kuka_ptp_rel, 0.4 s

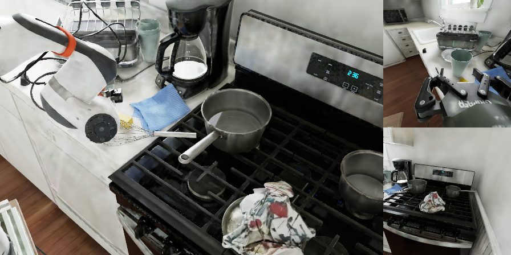R joints 16 -13 4 -157 103 130 39, 394 294 130, 24 88 -42, 96 -26 0, 88. Camera 152 -604 839, 39 61 -69, 84 -54 0

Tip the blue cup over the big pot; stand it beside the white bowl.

PTP_REL {A1 0.24, A2 6.87, A3 0.62, A4 5.28, A5 1.97, A6 0.41, A7 -2.18}
